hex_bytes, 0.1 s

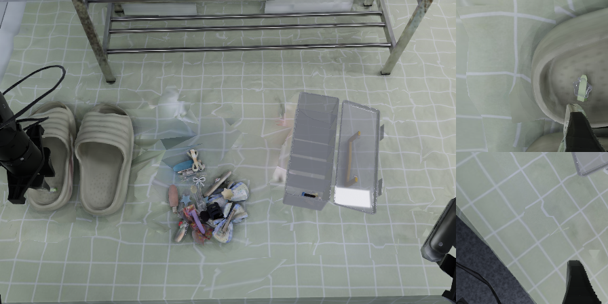R 319 600 146, -13 91 39, 56 -26 79, 30. L -343 697 292, 1 100 -4, 1 4 100, 25. Camera 761, 0 89 45, 100 0 0

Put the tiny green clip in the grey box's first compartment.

800800800800800800B2D80B7FA81F7FE7FF7F0C40
